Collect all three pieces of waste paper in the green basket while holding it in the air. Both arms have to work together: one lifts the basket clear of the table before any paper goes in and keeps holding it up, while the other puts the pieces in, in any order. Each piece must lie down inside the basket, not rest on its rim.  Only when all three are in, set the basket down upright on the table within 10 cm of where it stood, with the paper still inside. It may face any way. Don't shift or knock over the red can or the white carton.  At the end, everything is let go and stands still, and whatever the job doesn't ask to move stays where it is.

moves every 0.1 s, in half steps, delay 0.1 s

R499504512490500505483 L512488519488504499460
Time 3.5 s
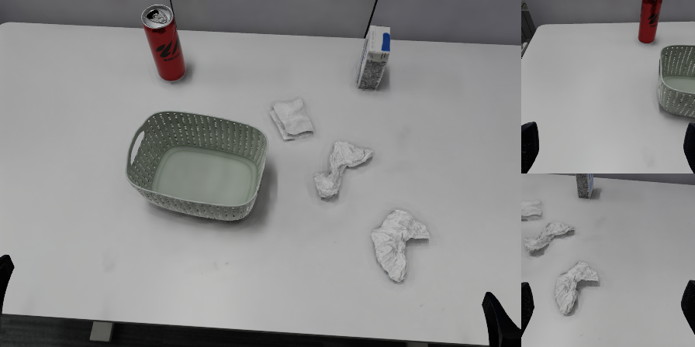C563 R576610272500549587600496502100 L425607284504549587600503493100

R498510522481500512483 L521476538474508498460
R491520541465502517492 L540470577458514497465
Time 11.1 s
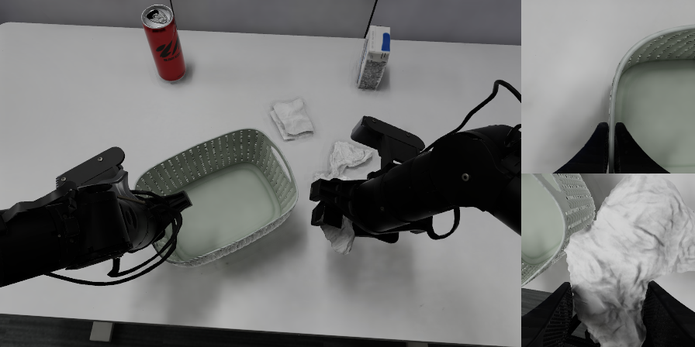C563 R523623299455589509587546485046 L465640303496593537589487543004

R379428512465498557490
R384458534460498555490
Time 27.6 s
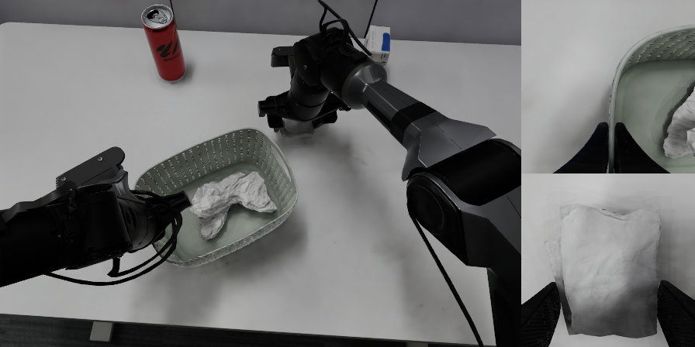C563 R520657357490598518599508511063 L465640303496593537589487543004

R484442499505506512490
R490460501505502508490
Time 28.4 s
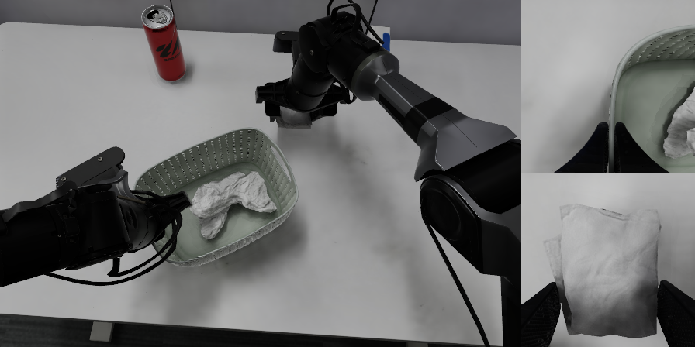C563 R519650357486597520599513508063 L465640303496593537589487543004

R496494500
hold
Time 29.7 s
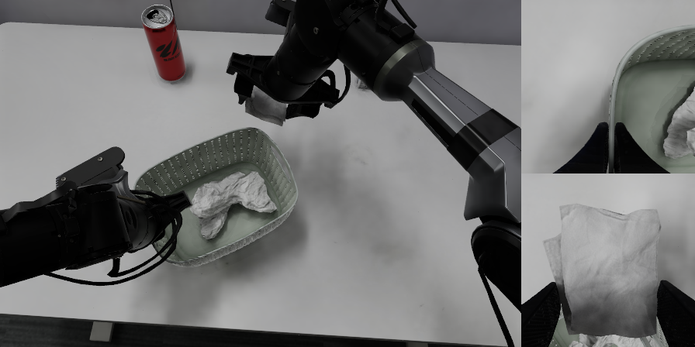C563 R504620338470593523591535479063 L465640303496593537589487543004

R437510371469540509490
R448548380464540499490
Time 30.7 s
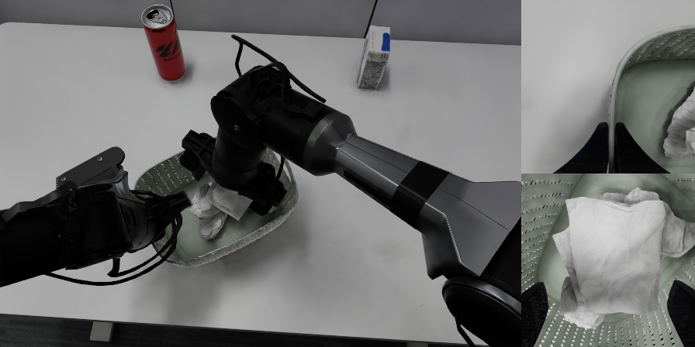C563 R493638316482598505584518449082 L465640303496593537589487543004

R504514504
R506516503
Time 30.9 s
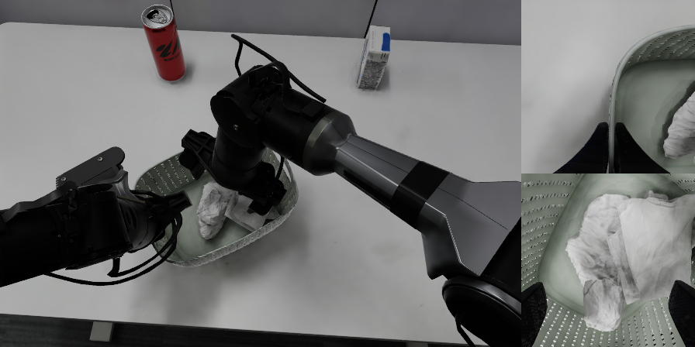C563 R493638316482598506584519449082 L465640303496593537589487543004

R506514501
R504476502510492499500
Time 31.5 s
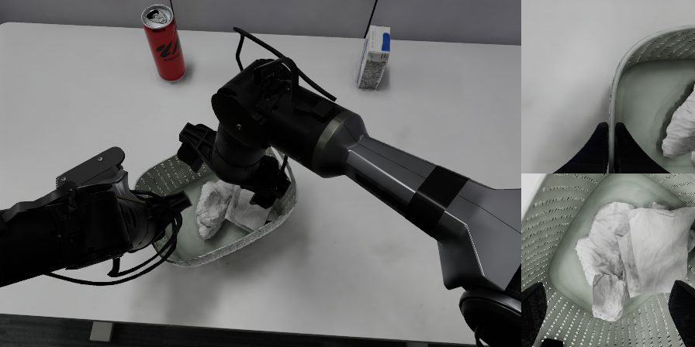C563 R494628317479597515587525458082 L465640303496593537589487543004

R504462500510490503500
R502484500504496502500
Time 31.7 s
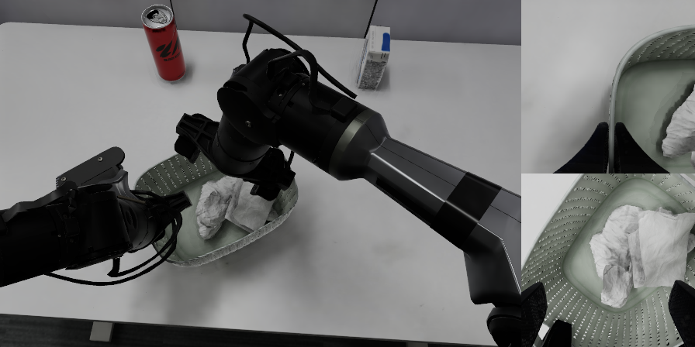C563 R494624317477596517588528461082 L465640303496593537589487543004

R502490500
R502490500
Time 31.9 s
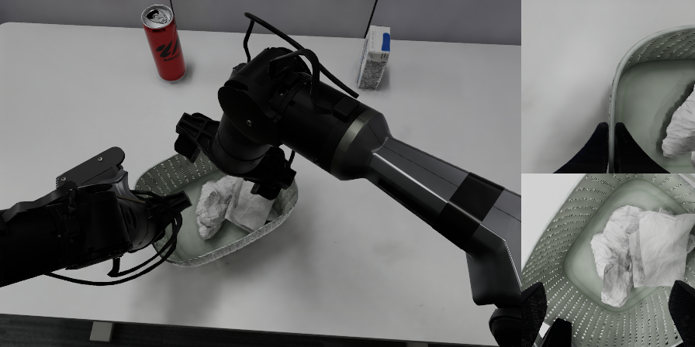C563 R494624317477596518588528461082 L465640303496593537589487543004

R502490500
R502492500
R502496500
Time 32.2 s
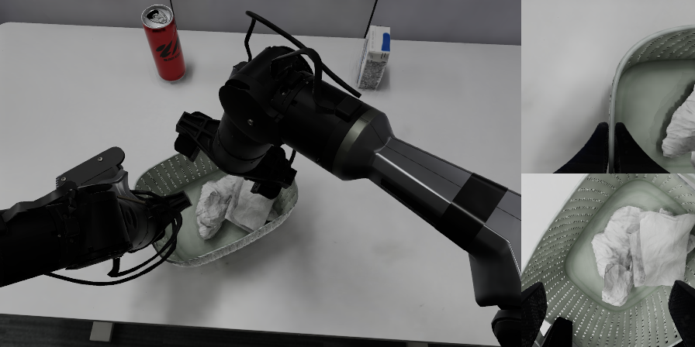C563 R494623317477596518588529462082 L465640303496593537589487543004

hold
hold
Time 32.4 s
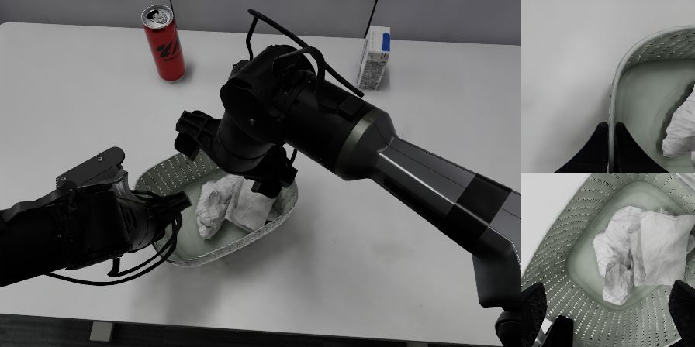C563 R494623317477596518588529462082 L465640303496593537589487543004

hold
hold
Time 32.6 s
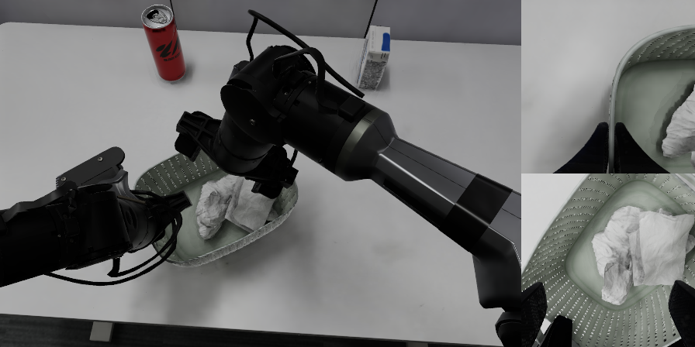C563 R494623317477596518588528462082 L465640303496593537589487543004

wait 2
R517492485 L488510525496500496497
R535484467 L478518550492498495497
R556484449 L477534562489500493497
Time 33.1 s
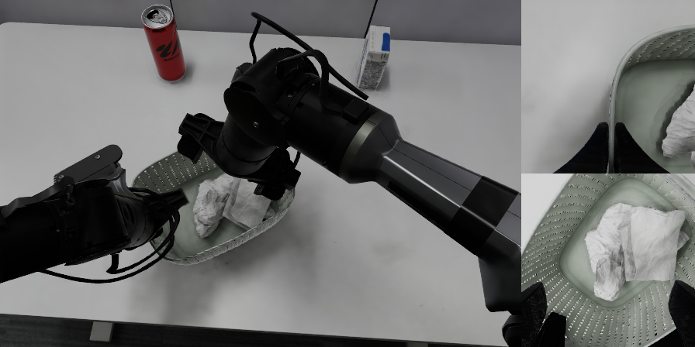C563 R497622314477596518588528462082 L462642306495594534589488545004

R567486438 L485546561491502491497
R567496436 L493548543495504492497
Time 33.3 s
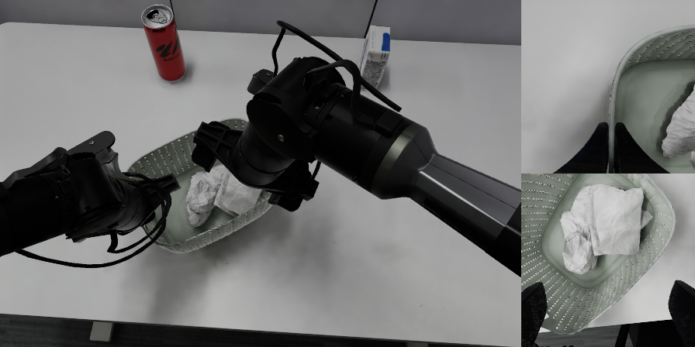C563 R503621309477596518588528462082 L459645312496595531588489546004

R563502439 L502546524498504494497
R552506450 L507534509
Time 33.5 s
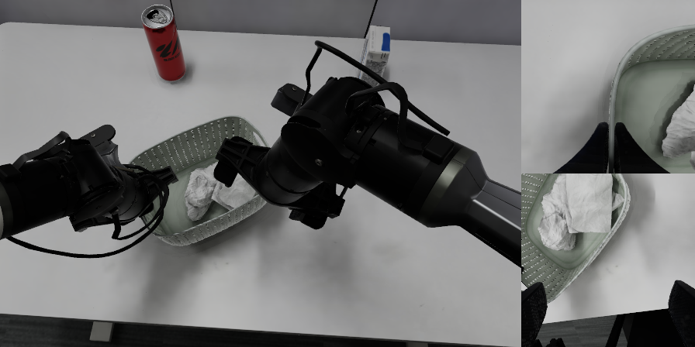C563 R509620304477596518588528463082 L459649315498595531589488545004

R545506456 L504524500
R524504474 L502514498
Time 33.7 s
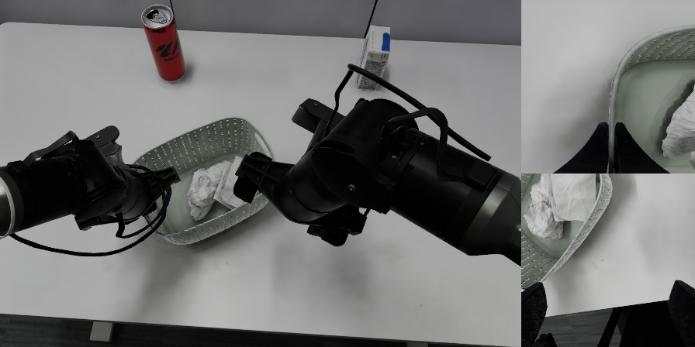C563 R513621300477596518588529463082 L460651315498595530589488544004

R509502487 L502510498
L502508496500500498533
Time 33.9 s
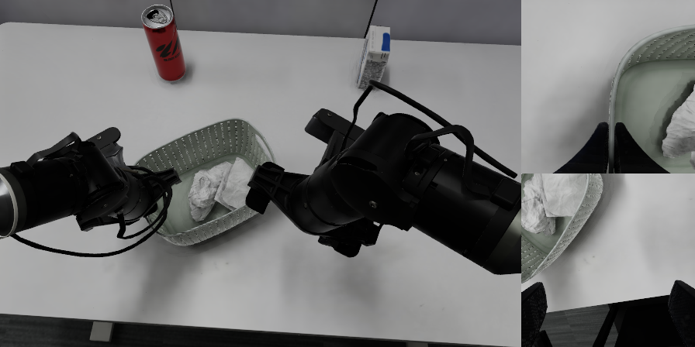C563 R515621298477595519588529463082 L460651315499595530589487544004

L502506496500500498533
L500506496500500500523
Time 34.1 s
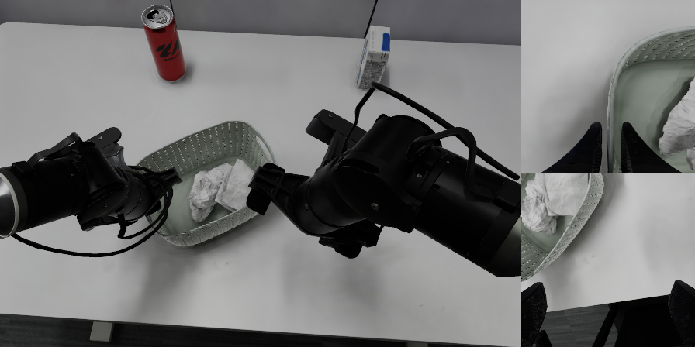C563 R515621298477595519588529463082 L460651315499595530589486544031

L498506494
L496506494
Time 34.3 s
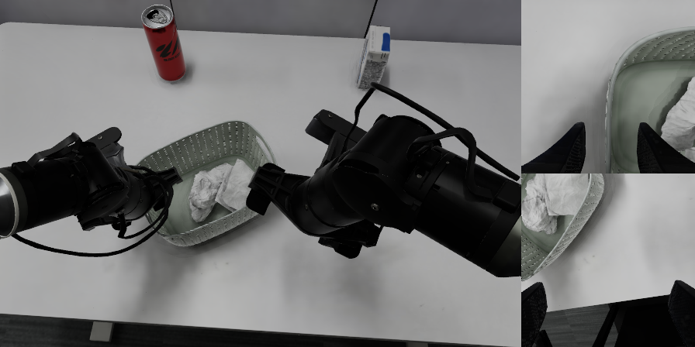C563 R514621298477595519588529463082 L460651315499595531589486544035

L498504496
hold
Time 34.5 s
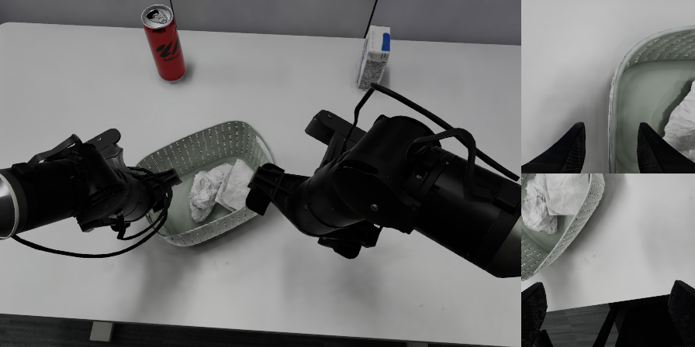C563 R514621298476595519588529463082 L460652315499595530589487545035

L499466488
L498430476
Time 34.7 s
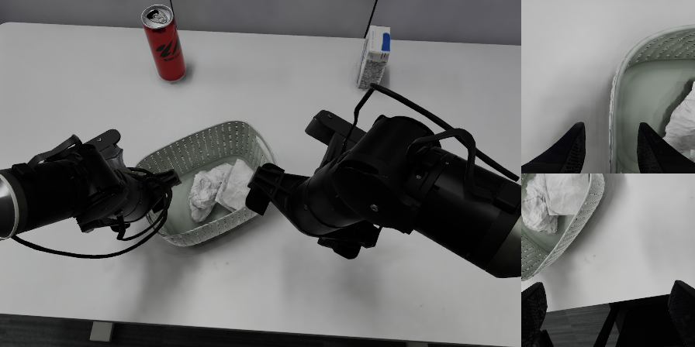C563 R514621298476595519588529462082 L460651315499595531589486544035

L499404468
L499396466
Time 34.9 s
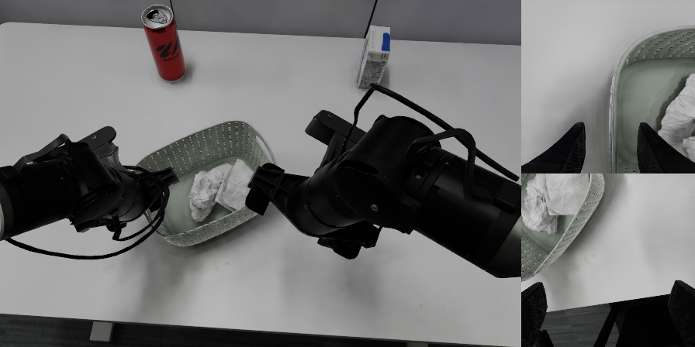C563 R514621298476595519588529462082 L460644313499595531588486545035

L502430476
L501462486
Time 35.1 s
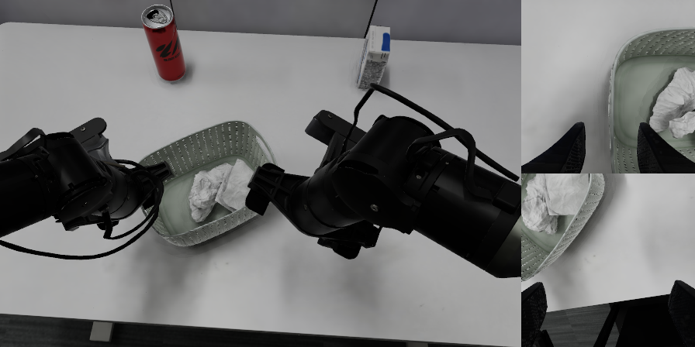C563 R514621298476595519588529462082 L459637311498595531588487545035

L501484494
L504488498
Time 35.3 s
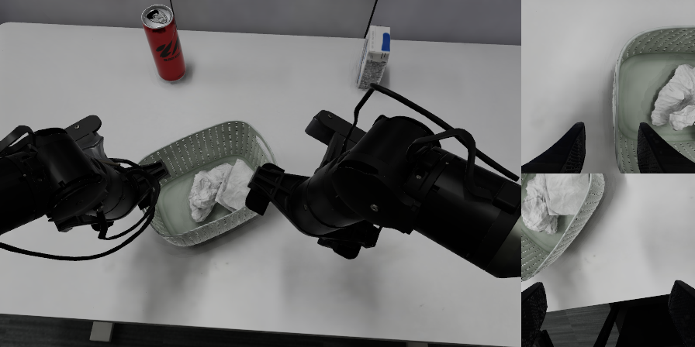C563 R514621298476595519588529462082 L459637310498595530588488545035

L506488498
L506488500
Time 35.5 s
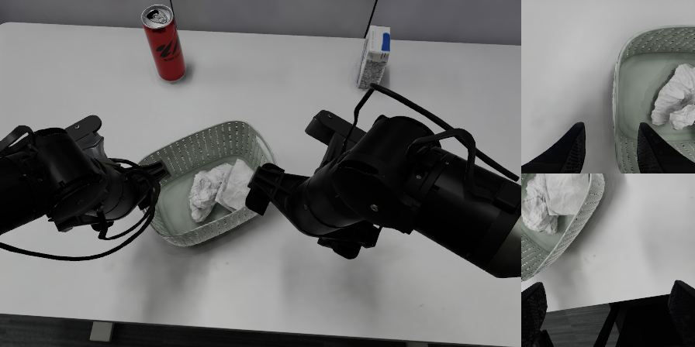C563 R514621298476595519588529462082 L459637310498595530588487545035

L504490498
L502494498
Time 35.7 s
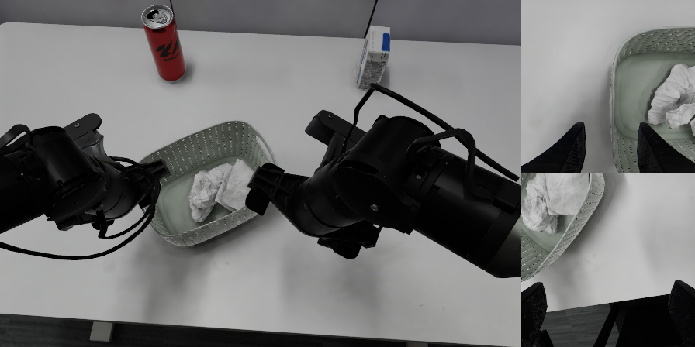C563 R514621298476595519588529462082 L460636310499595531589486544035

hold
hold
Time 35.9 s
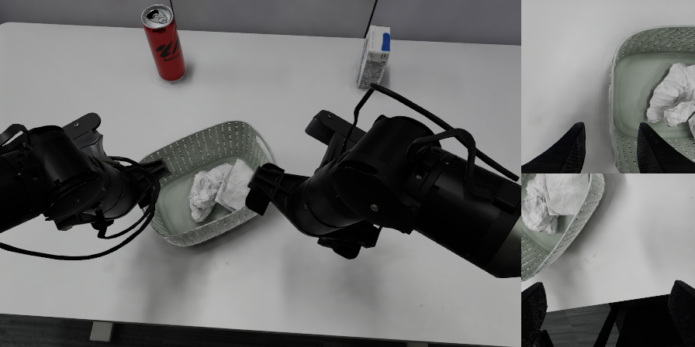C563 R514621298476595519588529462082 L460636310499595531588486545035

hold
hold
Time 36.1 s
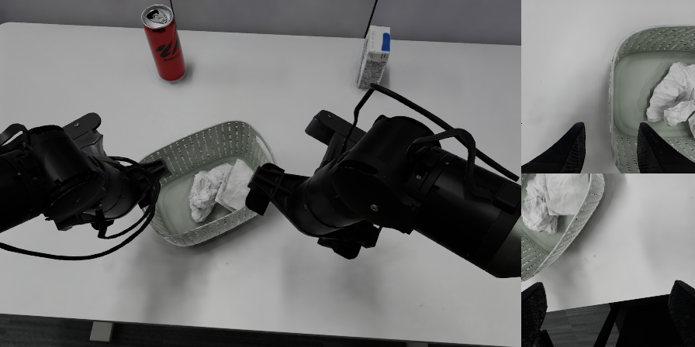C563 R514621298476595519588529462082 L460636310499595531589486544035

hold
hold
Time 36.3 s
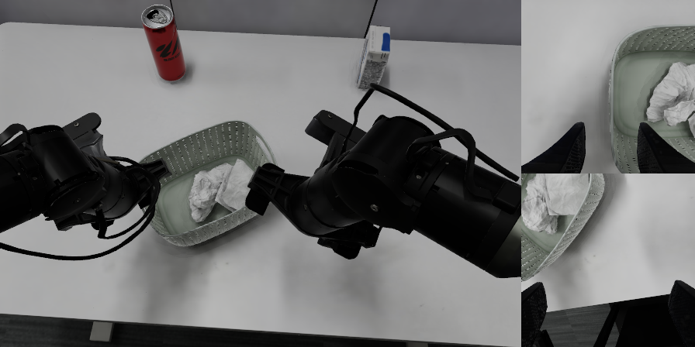C563 R514621298476595519588529462082 L460636310499595531589486544035

hold
hold
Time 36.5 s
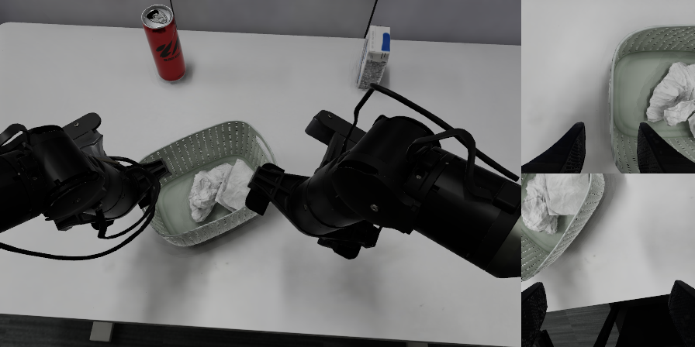C563 R514621298476595519588529462082 L460636310499595531589486544035

hold
hold
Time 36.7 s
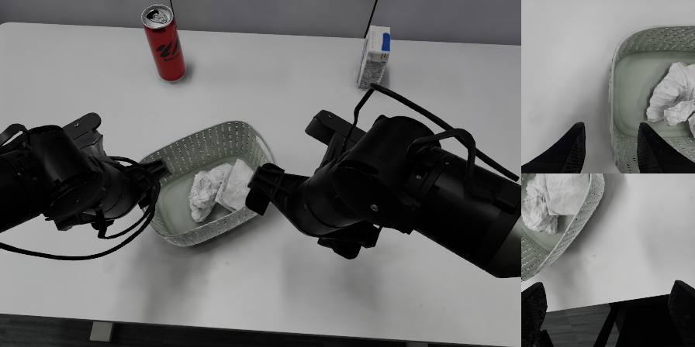C563 R514621298476595519588529462082 L460636310499595531589486544035

hold
hold
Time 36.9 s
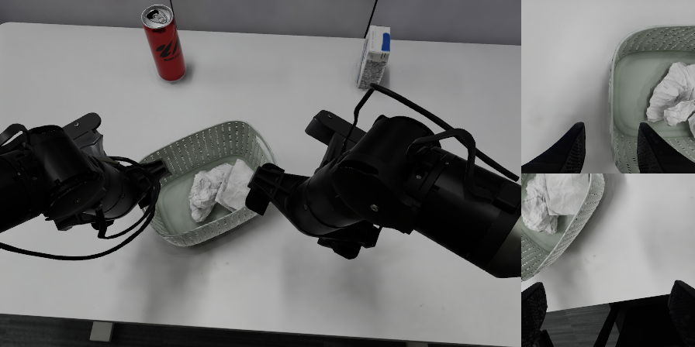C563 R514621298476595519588529462082 L460636310499595531589486544035

hold
hold
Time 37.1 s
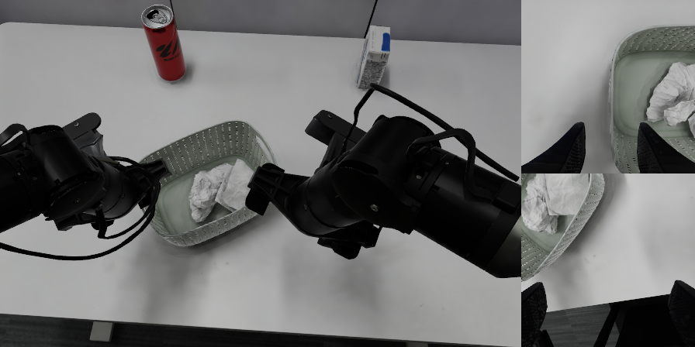C563 R514621298476595519588529462082 L460636310499595531589486544035

done
